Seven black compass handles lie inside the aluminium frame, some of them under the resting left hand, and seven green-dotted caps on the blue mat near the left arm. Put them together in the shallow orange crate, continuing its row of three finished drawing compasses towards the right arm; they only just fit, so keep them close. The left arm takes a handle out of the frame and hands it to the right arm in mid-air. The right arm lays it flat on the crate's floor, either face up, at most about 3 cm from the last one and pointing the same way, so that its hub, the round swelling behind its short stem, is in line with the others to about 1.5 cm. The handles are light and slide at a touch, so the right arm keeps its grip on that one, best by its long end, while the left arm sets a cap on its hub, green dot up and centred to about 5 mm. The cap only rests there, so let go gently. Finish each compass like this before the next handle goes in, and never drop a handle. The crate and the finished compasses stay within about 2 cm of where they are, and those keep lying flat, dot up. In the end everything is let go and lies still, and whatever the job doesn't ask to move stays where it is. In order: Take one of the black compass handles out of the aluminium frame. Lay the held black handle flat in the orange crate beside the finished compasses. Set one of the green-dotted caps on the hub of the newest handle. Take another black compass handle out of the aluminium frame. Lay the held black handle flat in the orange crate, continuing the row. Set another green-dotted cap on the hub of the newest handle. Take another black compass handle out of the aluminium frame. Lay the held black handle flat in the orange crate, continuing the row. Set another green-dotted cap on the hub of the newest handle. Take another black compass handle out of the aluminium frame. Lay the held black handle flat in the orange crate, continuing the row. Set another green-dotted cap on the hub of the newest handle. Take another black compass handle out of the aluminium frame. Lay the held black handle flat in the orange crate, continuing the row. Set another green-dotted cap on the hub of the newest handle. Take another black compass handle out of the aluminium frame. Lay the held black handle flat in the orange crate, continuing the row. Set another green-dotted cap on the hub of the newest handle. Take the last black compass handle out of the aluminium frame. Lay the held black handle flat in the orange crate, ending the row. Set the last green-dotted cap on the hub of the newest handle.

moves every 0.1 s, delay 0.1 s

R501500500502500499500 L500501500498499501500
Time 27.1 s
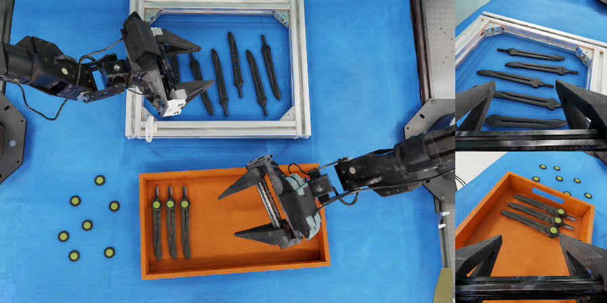C579 R503675253413540470459478589065 L495673325587539531537490408065

R502499501504500497500 L500501501496498501500
R504496500509498495500 L500500502490496502495
R505492498513495495500 L500499503485494503495
R505488496516493494494 L501494505482492503493
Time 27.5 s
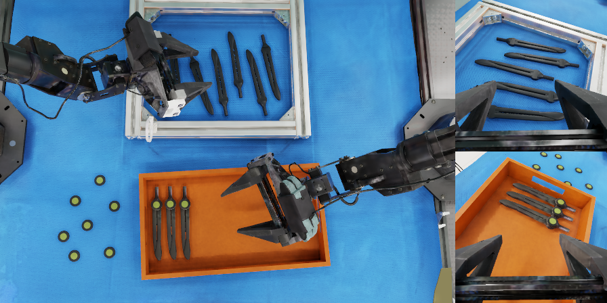C579 R505678254417550474456472586065 L494677325583547529541482410061

R505487493517492493494 L502489508481491503500
R506487492518491492493 L502486508481490503494
R505485493517490492500 L503484508481489503500
R505486494516490491495 L503483507481488502494
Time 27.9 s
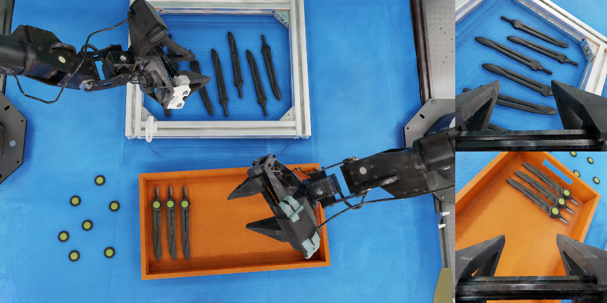C579 R509678253427565478443461572057 L492677326576560525553465423054

R504485494516490492500 L503483507481488502495
R505486494517489491495 L503482507482488503493
R505486494516488491500 L503482507483488504500
R505486494515488490495 L502483507483488504494
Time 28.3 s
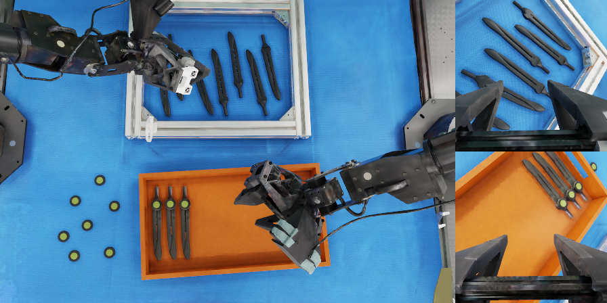C579 R513678253440579485428456555051 L491676327568570521566453441046

R504486494514488490500 L502483507483487504500
R504485494513488490495 L503484507483486505494
R505485493513488489500 L503484507484486505500
R505488493513488488495 L503487507485487506494
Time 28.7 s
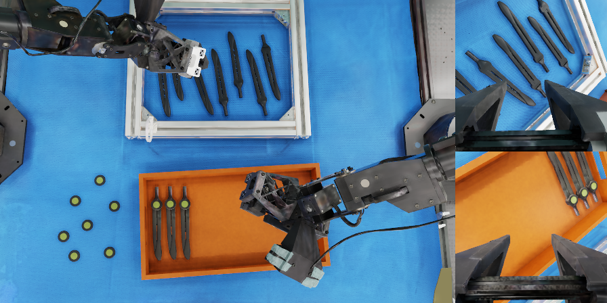C579 R516677253453588491417460538046 L490675328560579515577449462040

R505490494513488487500 L502491507485487507500
R505491495512488486500 L502496507485487509494
R505491495512487486500 L502499506485486510500
R505491494511487485500 L502501506486486511494
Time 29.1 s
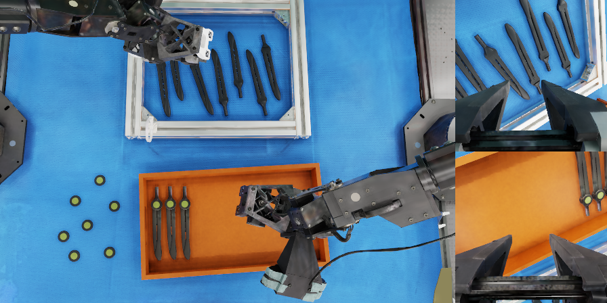C579 R520676252473596502405473517042 L489675329546588507588455488032

R506491495511488485500 L502504506487487511500
R506490495510488484500 L501506506487487512500
R506491495509488484500 L501508506487487512500
R504491495507490487500 L501511506488487513500
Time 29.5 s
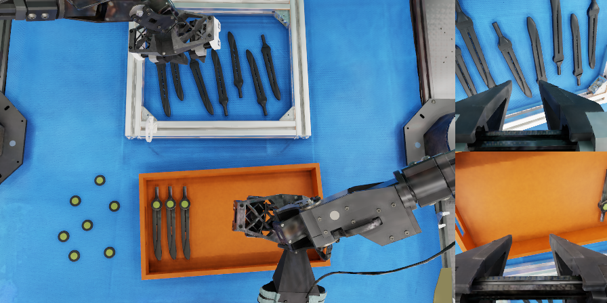C579 R524675252493599512400493500042 L488679329531595497595470509028

R503492495505492490500 L501513506489487514500
R500492495503495495500 L503506505493491508500
R499493495501497498500 L502505505495493507500
R498494495 L503505505495493506500
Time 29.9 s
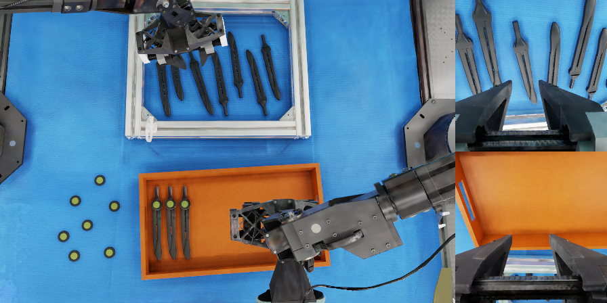C579 R526675252502599516400503494042 L488684330518598490596485522028

R498494495 L502506505495493507500
R498493496 L503503505496494505500
R498493495 L503499504498496503500
R498495496 L503499504498496502500
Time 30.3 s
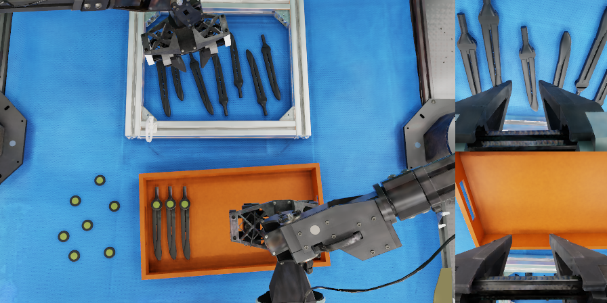C579 R525674252502599516400503494042 L487688330510598485596495528028

R499496497 L503500505498495503500
R500498499 L503501504498495503500
R499498500 L503500505498496503500
L503497505499497501500
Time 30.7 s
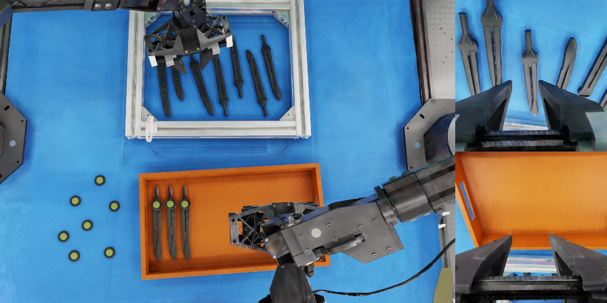C579 R525673251501599516400502493042 L487691330505598483595501531028

L503495505499497500500
L504493505
L504493503
L504492504
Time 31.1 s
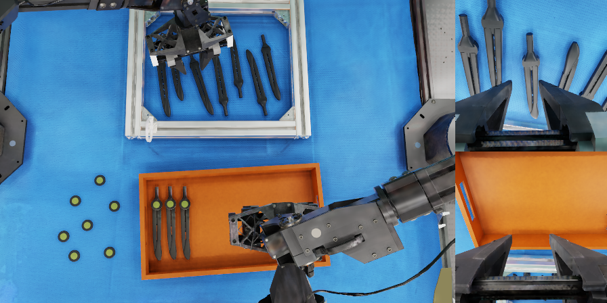C579 R525673251501599516400502493042 L487691330504598482595502532028

L504492503
L503494503
L501496502
L501496501
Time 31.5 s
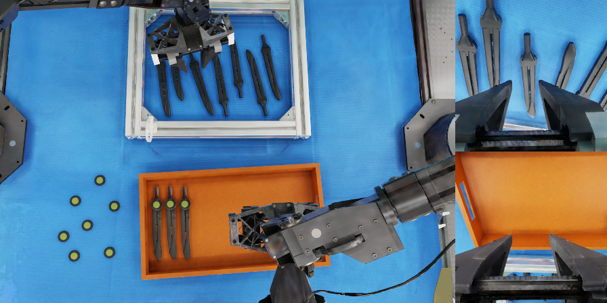C579 R525673251501599516400502493042 L488690331505598482594502534028

L501497500
L501497501
L501497501
L500497500
L501497500
L500498500
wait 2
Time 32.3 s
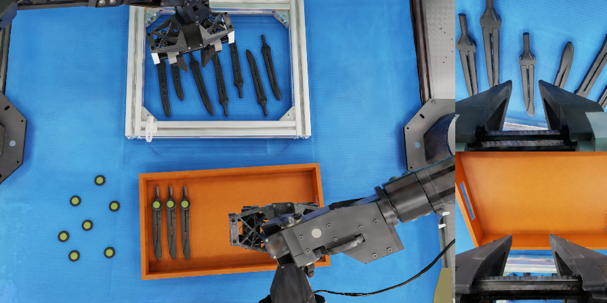C579 R525673251501599516400502493042 L488690331506598482594501534028

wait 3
L501504496
L502508494
L503512492500499501500
L501516491
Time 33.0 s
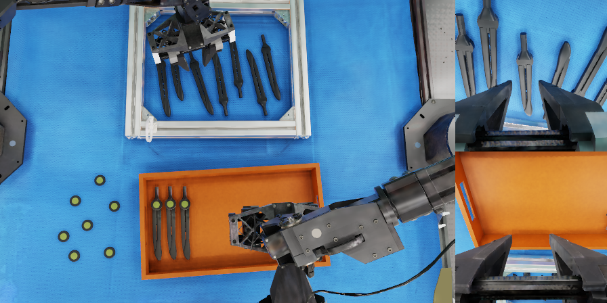C579 R525673251501599516400502493042 L489690331508598483593499536028

L500518490
L499519490
L497518491
L496520492499501503500
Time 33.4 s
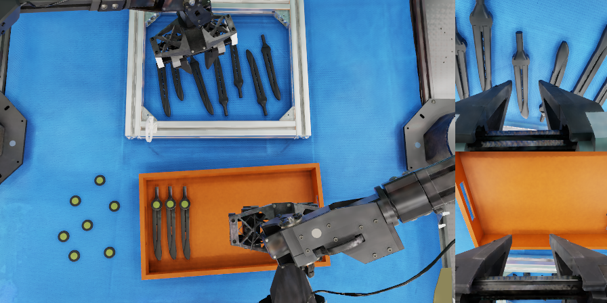C579 R525673251501599516400502493042 L490692330508598483593498536028

L496520493
L497517493499501503500
L496516493499501503500
L496516493499501503500
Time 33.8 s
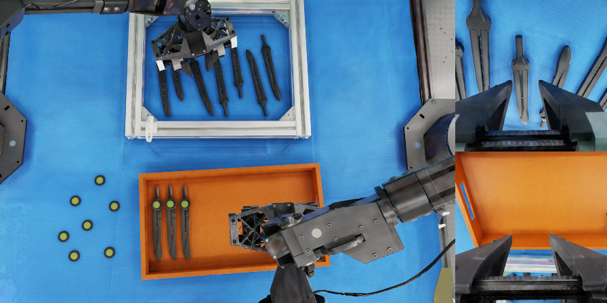C579 R525673251501599516400502493042 L490694330508598484593498536028

L496515492498501503500
L495514493498501503500
L496512493499502503500
L496512494499502503500
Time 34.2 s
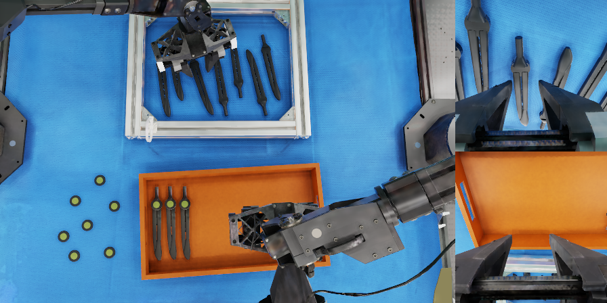C579 R525673251501599516400502493042 L490695330509598484593498536028

L496512494499501503500
L496512493499501503500
L498508495
L498505497
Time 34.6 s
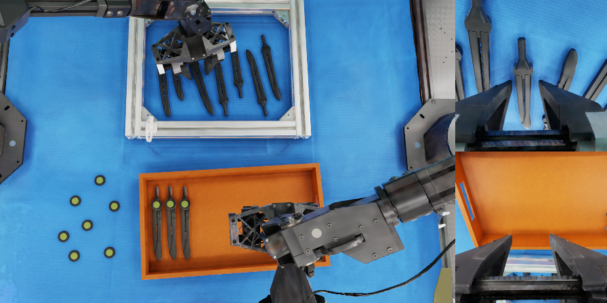C579 R525673251501599516400502493042 L489697329507598483593500536028

L499502499
L499502499
hold
L499502499
hold
L499501499500500500472
L499501499500500500472
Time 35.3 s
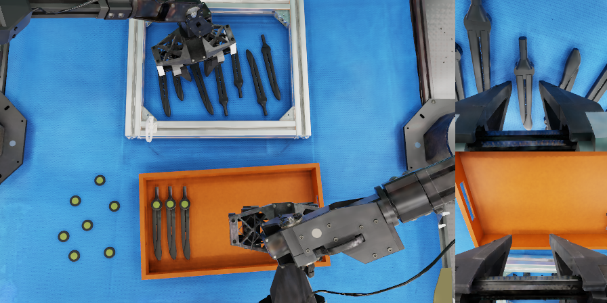C579 R525673251501599516400502493042 L489697329506598483593500535015

L499502499500500500486
L499501499500500501489
L500501500500500501489
L499501499500500500489
L500494500
L499486500
L500471500
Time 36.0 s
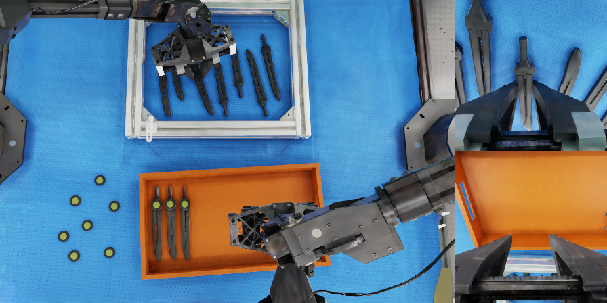C579 R525673251501599516400502493042 L488697328505598482594502535012

L502457500
L506448502
L506446502501500497490
L506445501501500497490
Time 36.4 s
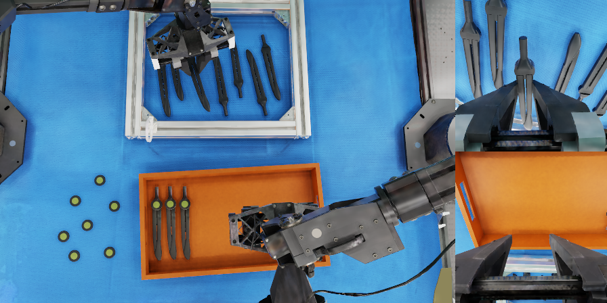C579 R525673251501599516400502493042 L488686328503598481594504535012

L505459502501500497490
L507471495502503497490
L508479487501505497490
L510481475501512497490
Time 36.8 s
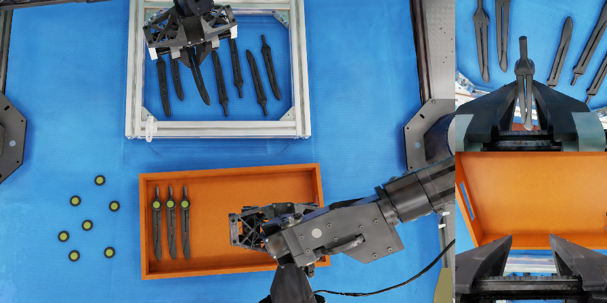C579 R525673251501599516400502493042 L488678326502598481594504533012

L512484467501518496490
L512486461501517496490
L512487460501514496490
R500500500 L511487461501508497490
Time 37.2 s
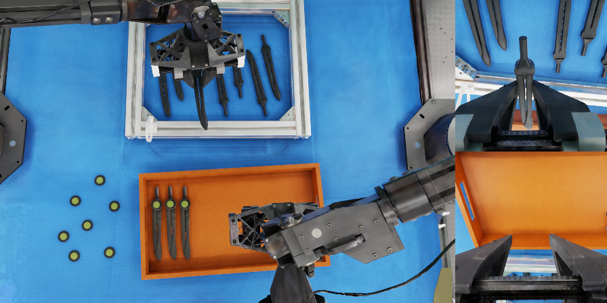C579 R525673251501599516400502493042 L491677315499598481599504516012

R499500501 L511488461501504497490
R491499504 L510489462501501497490
R482498506 L511488461501500496490
R472499511 L510489461500500497490
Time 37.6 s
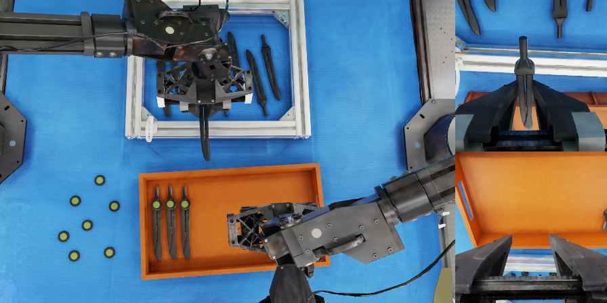C579 R523672251500599515400501492042 L494677301498598481599504510012

R466500515 L510489462
R476502512 L509489475500500497490
R480502509 L510490478500500497490
R481502507 L509491479500499497490
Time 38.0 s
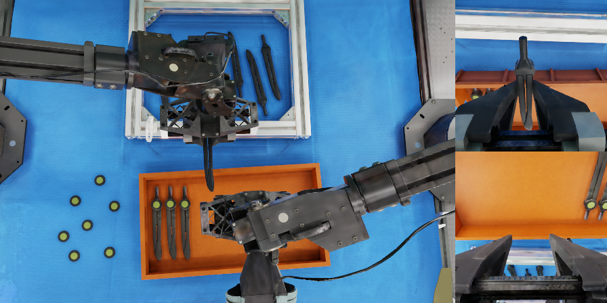C579 R513670255500599515400501493042 L496676288499598482599503510012

R481503507 L509493479
R486503507 L508494483
R490503506 L507495486
R492503505 L507495488
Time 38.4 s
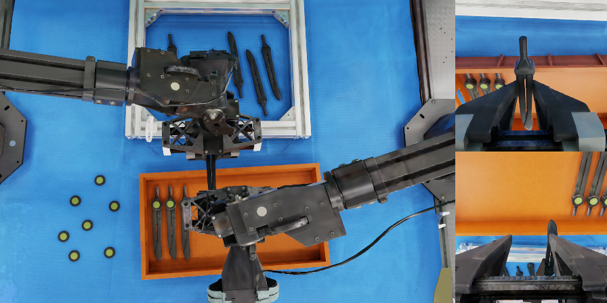C579 R508670257500599515400501492042 L497675282500598482599502510012

R493503503 L508495489
R494504503 L506496490
R495504503 L506496492
R494503503 L506495492
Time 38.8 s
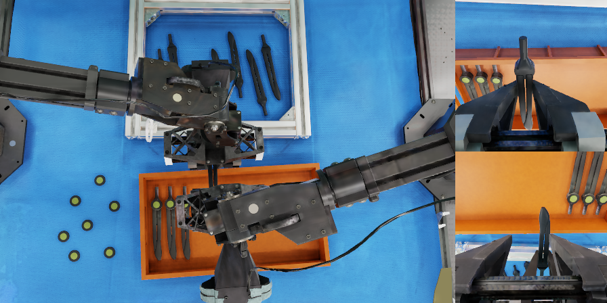C579 R506670257500599515400501492042 L498675279500598482599502510012

R496504503 L506495493
R497504503 L506495494
R497504502 L506495495
R498504503 L505495497
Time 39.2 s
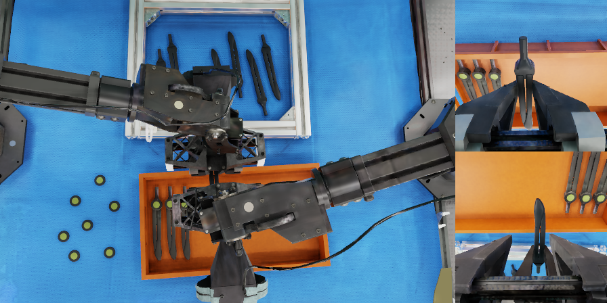C579 R505670257500599515400501492042 L498675277500598482599502510012

R499504502 L505495498
R499504502 L505495499
R499503502 L504495500
R499504502 L504495500
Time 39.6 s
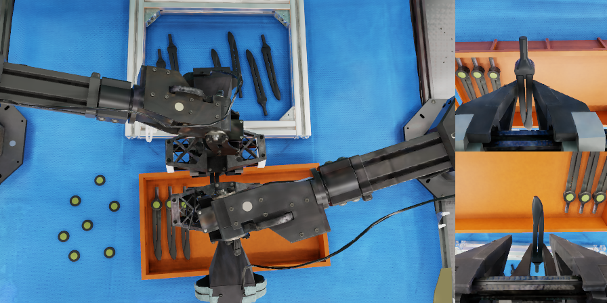C579 R504670258500599515400501492042 L498675276500598482599502510012

R500503502 L504495500
L504496500
L502497500
hold
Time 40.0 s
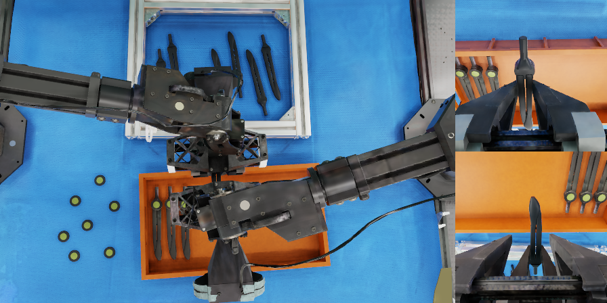C579 R504670258501599515400502493042 L499674276501598482599501510012

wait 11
R499504500
R497508500500502500500
R497511499
R497511500
R498509500
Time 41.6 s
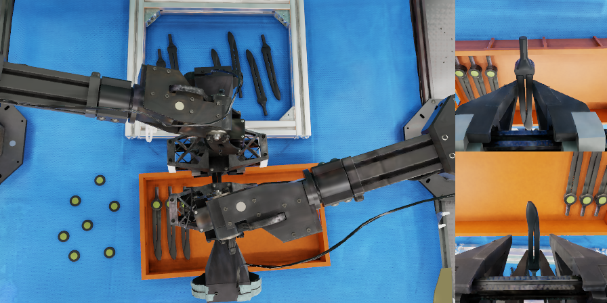C579 R503673258501599515400502493042 L499674276501598482599501511012

R499509500500502500500
R500508501
R502509501
R502509502
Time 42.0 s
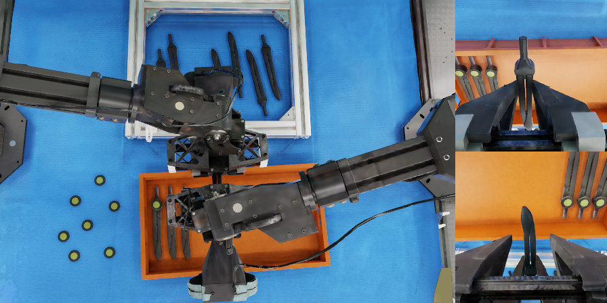C579 R503675258500599515400501494042 L499674276501598482599501511012

R502508501
R502505501
R502504502
R503503502
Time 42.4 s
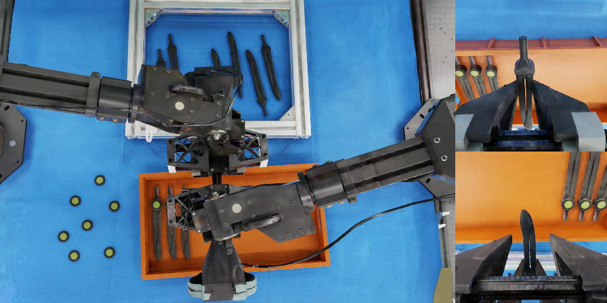C579 R502676257500599515400501494042 L499674276501598482599501511012

R502503501
R502502501
hold
hold
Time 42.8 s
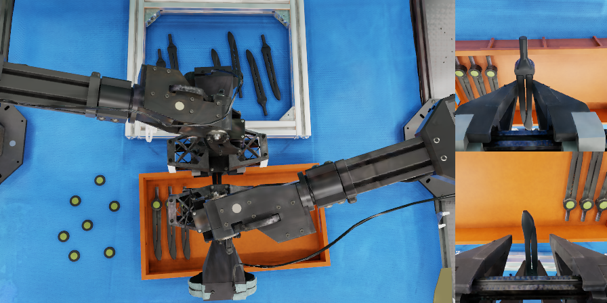C579 R503677258501599515400502495042 L499674276501598482599501511012

hold
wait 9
R500500500500500500460
R500500500500500500460
R500500500500500500473
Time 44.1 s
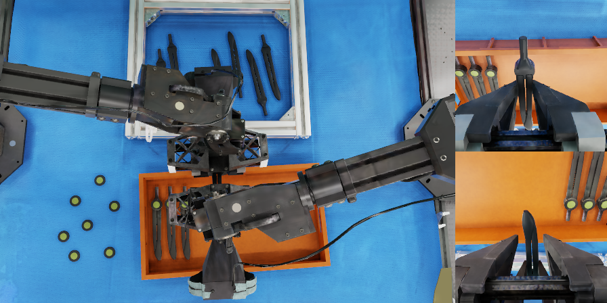C579 R503677258501599515400502495012 L499674276501598482599501511012

R500500500500500500489
R500501500500500499489
R500500500500500500489
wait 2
L500499499500500500520
L500498500500500500520
R500504500 L500494500500500500515
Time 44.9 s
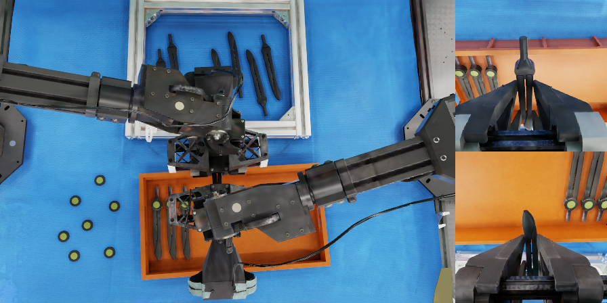C579 R503677258501599515400502495012 L499674276501598482599501511029

R500509500 L500491500
R501516500 L498489500
R501520500 L495490500
R501515500 L489493500
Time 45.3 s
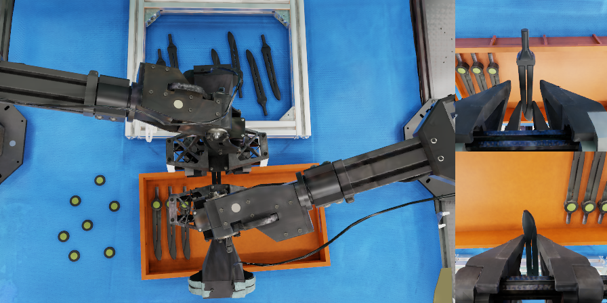C579 R503681258501599515400501495012 L499671276502598482599500511030

R500510500 L482498500
R499504497 L477501499501503501500
R498503493 L474502498501506501500
R494501484 L473503497503513501500
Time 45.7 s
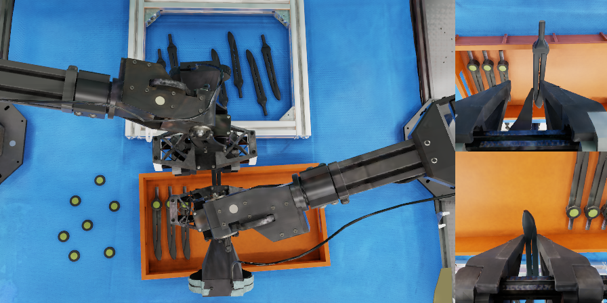C579 R503683258501599515400502496012 L494670276502598482600500510030

R490499475 L474503497505518501500
R488499467 L474504497506521501500
R488499464499497500490 L474504496507522500500
R488503466 L474504496507523500500
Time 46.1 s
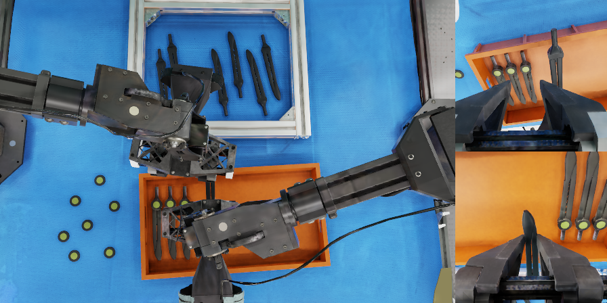C579 R499684250502599515400503496012 L485669275499599488599500486030

R489507469 L474504496507523499500
R492513476 L474505496507523499500
R494515481 L474505496506523499500
R496515488 L474505497506523499500
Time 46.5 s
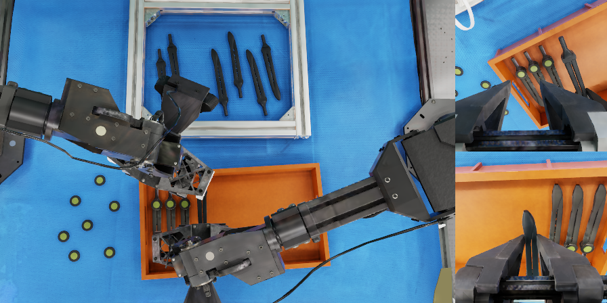C579 R497689243503599515400504495012 L477669273499600496591499459030

R497514492 L474505497506523498500
R498510494 L474506496506523498500
R500507494 L474506496506523498500
R502504495 L475506497506523497500
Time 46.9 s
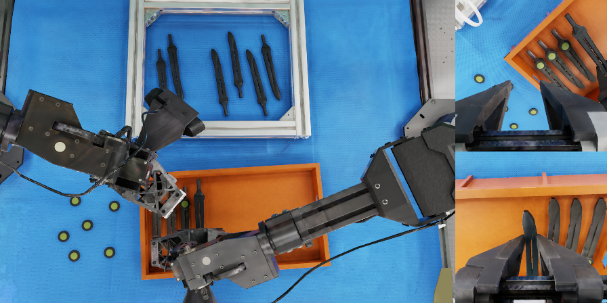C579 R495693242502599515400503495012 L471668272503600501579498438030

R502503495 L475507497506523497500
R502501496 L475507497506524497500
R502500496 L475507497505524497500
R502500496 L475507496505524497500
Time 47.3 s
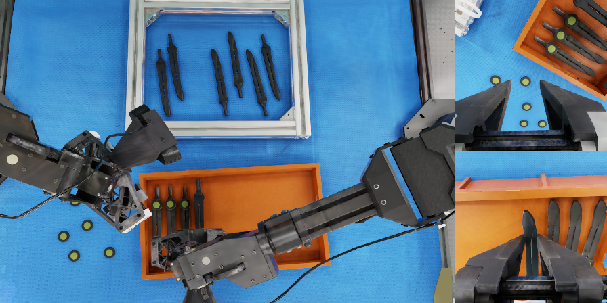C579 R495694242502599515400503495012 L462668270511599505555498417030

R502500496 L475508497505523496500
R502500496 L475508497504523496500
R501500497 L475509497504523496500
R500499497 L476514497503523496500
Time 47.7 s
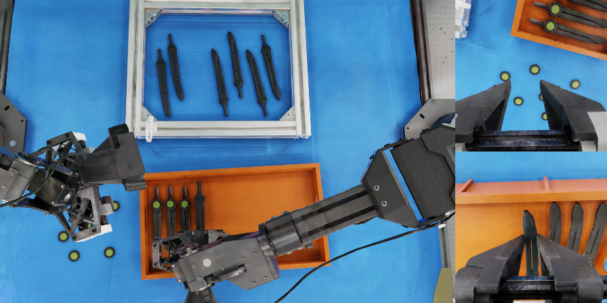C579 R496694241502599515400503495012 L455667268520598504530498405030

R500499499 L475518496503523496500
L475527496503523496500
L475534496503523496500
L475539496502524496500
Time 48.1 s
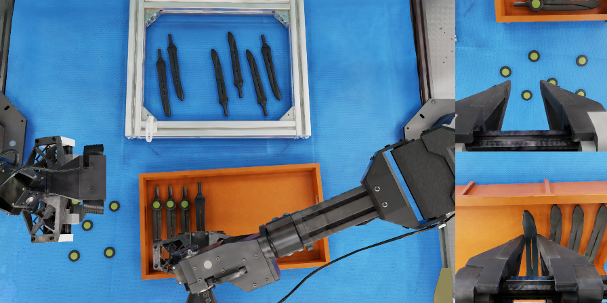C579 R496694241502599515400503494012 L448673265528596498503498400030

L476538497502522497500
L483529499502515499500
L485526500502513500500
L486526500502512500500
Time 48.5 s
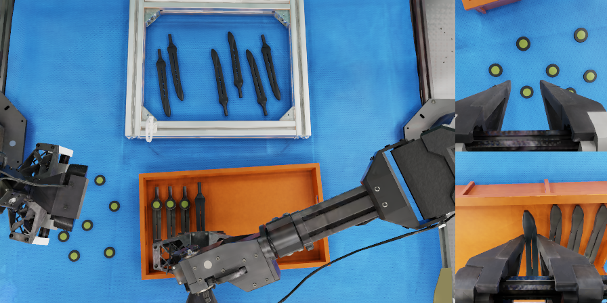C579 R496694241502599515400503494012 L442681263533594492482498402030

L486525500502511500500
L487523500502510500500
L489519502503507502500
L491518503503504502500
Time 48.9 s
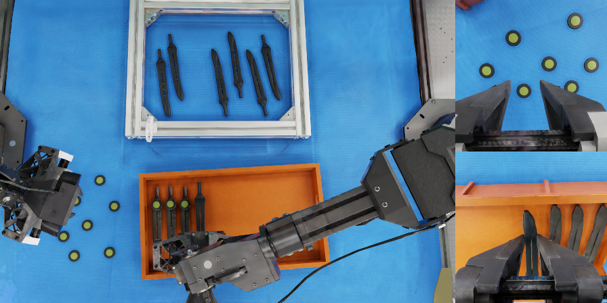C579 R496694241502599515400503494012 L440685262535593488473498404030

L492519504503503503500
L492520504503503503500
L493520503503503503500
L493519504503502503500
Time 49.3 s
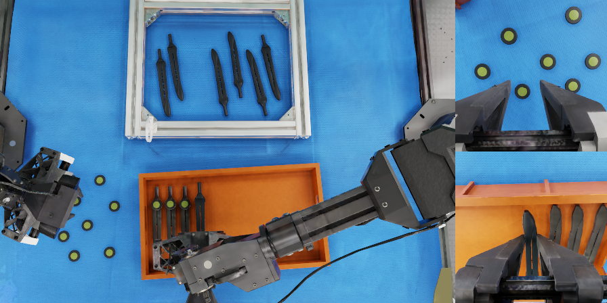C579 R496694241502599515400503494012 L439688262535593487470498405030

L492517504503502503500
L493514504503501504500
L493513504503501504500
L493512504503501504500
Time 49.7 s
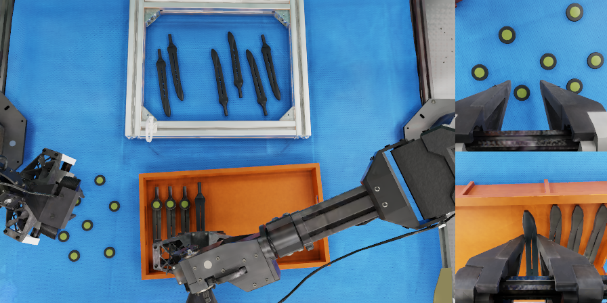C579 R496694241502599515400503494012 L439690262535593487469498405030

L493511504503501503500
L494511504503501503500
L493511504503501503500
L495508503502501503500
